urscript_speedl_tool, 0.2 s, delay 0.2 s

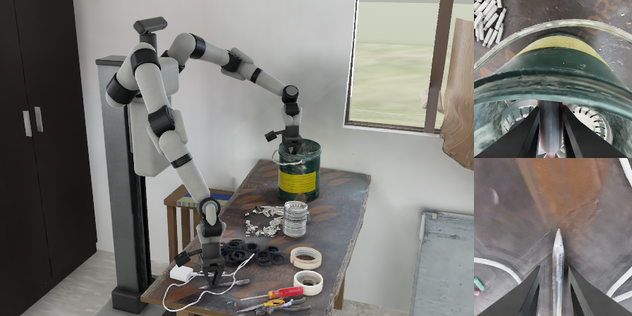R -74 910 1382, 4 98 -17, -22 18 96, 24. L 222 739 2043, 0 100 0, -13 0 99, 19. Camera 924, 0 34 94, 100 0 0

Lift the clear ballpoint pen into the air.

speedl(in_tool([0.000, 0.000, 0.000, 0.00, 0.00, 0.00]), a=5) # right
rq_move(194) # right
speedl(in_tool([0.000, 0.000, 0.000, 0.00, 0.00, 0.00]), a=5) # left
rq_move(255) # left
